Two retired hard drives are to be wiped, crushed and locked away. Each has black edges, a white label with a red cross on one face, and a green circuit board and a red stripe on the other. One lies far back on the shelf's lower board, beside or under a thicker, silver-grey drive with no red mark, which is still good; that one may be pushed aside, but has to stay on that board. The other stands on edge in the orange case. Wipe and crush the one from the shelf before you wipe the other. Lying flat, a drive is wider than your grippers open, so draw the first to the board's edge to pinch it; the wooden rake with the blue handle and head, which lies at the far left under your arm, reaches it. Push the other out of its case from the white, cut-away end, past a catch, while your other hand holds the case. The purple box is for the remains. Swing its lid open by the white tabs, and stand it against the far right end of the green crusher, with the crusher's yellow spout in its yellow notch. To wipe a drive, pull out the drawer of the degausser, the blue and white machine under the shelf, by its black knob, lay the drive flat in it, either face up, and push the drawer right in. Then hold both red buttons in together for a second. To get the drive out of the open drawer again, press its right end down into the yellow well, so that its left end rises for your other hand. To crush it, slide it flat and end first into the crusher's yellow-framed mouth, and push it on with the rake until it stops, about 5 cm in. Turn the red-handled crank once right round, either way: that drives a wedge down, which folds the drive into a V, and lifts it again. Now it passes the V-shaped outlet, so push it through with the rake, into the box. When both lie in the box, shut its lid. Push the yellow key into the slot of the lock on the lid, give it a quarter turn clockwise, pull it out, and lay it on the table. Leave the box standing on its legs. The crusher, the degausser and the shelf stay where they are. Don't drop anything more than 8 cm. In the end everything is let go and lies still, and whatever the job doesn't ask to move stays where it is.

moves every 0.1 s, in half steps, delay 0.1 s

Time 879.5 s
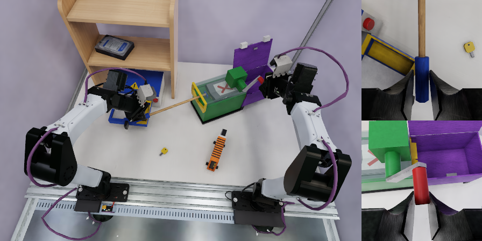C558 R587667392473545585595497532019 L467691370563572529539502408021

R396464476513482513490
R392488475513482513490
R398510478511486511490
R423512489512490507490
R438530494512494505490
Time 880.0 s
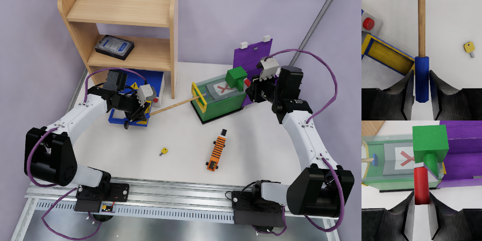C558 R570666385466543583593502537019 L467691370563572529539502408021

R450538501514496503490
R462528506518498501490
R475542512518498499490
R485546515518500499490
R489532517520500499490
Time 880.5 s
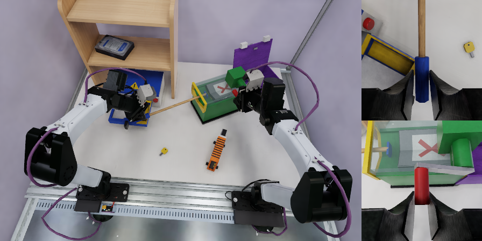C558 R561677382463544581592505540018 L467691370563572529539502408021

R501540522520500499490
R512546527518500499490
R512536525518500499490
R526536532518500499490
R536532536520498501490
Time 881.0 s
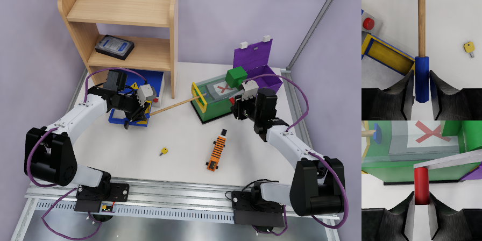C558 R562690382464545582592504538018 L467691370563572529539502408021

R532520534520496501490
R538512538520494501490
R538498536522494499490
R542496537522494499490
R528490532522494499490
